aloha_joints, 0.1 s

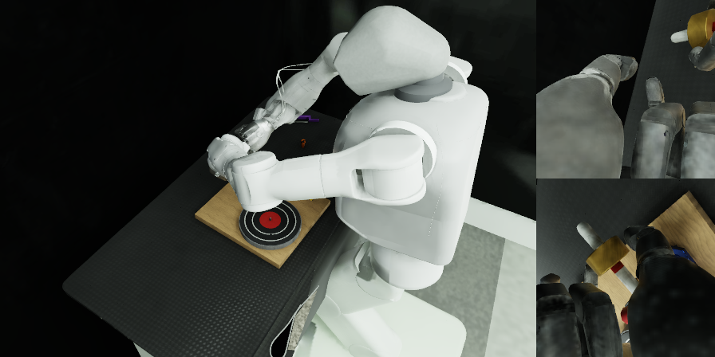R joints 102 -11 -69 61 -138 -45 -18, 555 -55 99, 60 17 -78, -9 -96 -28, 46, tips -47 -68 199, -43 -123 198, -21 -77 97, -3 -80 91, 17 -87 79. L joints 83 -21 -14 60 36 -25 -23, 583 13 144, 43 -87 -24, -10 22 -97, 18, tips -42 87 193, -41 112 193, -20 80 101, 0 82 92, 19 85 84. Camera -75 837 1086, 35 -61 -71, -86 -51 1
[1.443, -0.362, -0.242, 1.051, 0.636, -0.438, -0.404, 0.18, -0.042, 0.087, 0.193, -0.041, 0.112, 0.193, -0.020, 0.080, 0.101, 0.000, 0.082, 0.092, 0.019, 0.085, 0.084, 1.787, -0.196, -1.207, 1.071, -2.412, -0.777, -0.310, 0.48, -0.047, -0.068, 0.199, -0.043, -0.123, 0.198, -0.021, -0.077, 0.097, -0.003, -0.080, 0.091, 0.017, -0.087, 0.079]

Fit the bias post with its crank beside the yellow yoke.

[1.443, -0.362, -0.242, 1.051, 0.636, -0.438, -0.404, 0.20, -0.042, 0.087, 0.193, -0.041, 0.112, 0.193, -0.020, 0.080, 0.101, 0.000, 0.082, 0.092, 0.019, 0.086, 0.084, 1.817, -0.208, -1.210, 1.122, -2.424, -0.761, -0.326, 0.50, -0.047, -0.068, 0.199, -0.043, -0.122, 0.198, -0.021, -0.077, 0.097, -0.003, -0.080, 0.091, 0.017, -0.087, 0.079]
